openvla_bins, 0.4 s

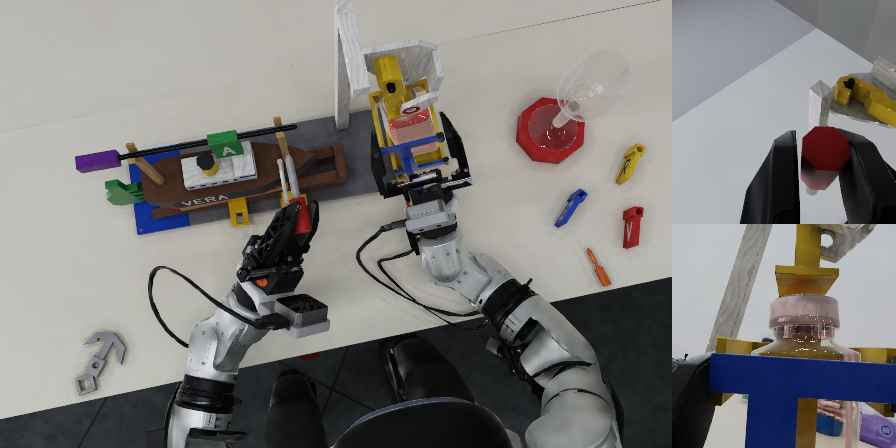R 85 -107 716, -32 -87 -36, 94 -24 -25, 74. L -33 -13 614, 45 -71 -55, 74 -5 67, 16. Camera 844, 0 -19 -98

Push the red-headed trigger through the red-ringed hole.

142 125 124 133 155 121 167 128 128 128 128 128 128 0
